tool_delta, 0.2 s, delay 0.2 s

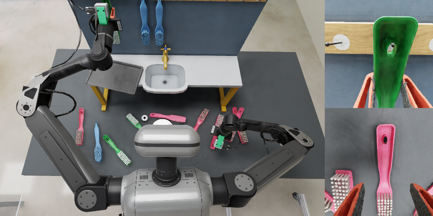R 331 1078 313, 0 100 1, -93 0 36, 51. L -201 557 663, 0 1 100, 100 -1 0, 26. Camera 1172, 1 91 41, 100 -1 0

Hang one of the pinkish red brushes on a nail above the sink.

R500500500 L502502501500501501474
